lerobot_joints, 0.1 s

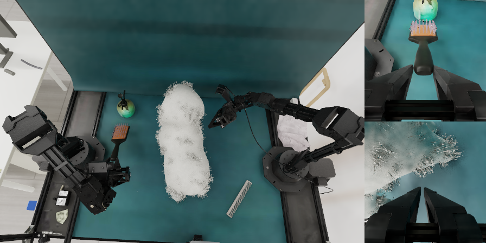R joints -44 -3 37 62 52 -47, 138 -108 159, -29 70 -65, 71 -30 -64, 0. L joints -47 1 38 33 103 -151, -38 278 158, 86 8 -50, 10 -100 0, 22. Camera -256 8 1010, 43 1 -90, 5 -100 2
{"right_j1.pos": -43.6, "right_j2.pos": -3.0, "right_j3.pos": 36.7, "right_j4.pos": 62.0, "right_j5.pos": 51.5, "right_j6.pos": -47.2, "right_grip.pos": 0, "left_j1.pos": -46.7, "left_j2.pos": 1.0, "left_j3.pos": 37.6, "left_j4.pos": 33.0, "left_j5.pos": 102.9, "left_j6.pos": -150.6, "left_grip.pos": 40}

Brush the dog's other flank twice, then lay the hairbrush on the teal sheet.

{"right_j1.pos": -43.6, "right_j2.pos": -3.0, "right_j3.pos": 36.6, "right_j4.pos": 62.0, "right_j5.pos": 51.6, "right_j6.pos": -47.2, "right_grip.pos": 0, "left_j1.pos": -46.7, "left_j2.pos": 1.0, "left_j3.pos": 37.6, "left_j4.pos": 33.0, "left_j5.pos": 102.9, "left_j6.pos": -150.6, "left_grip.pos": 0}
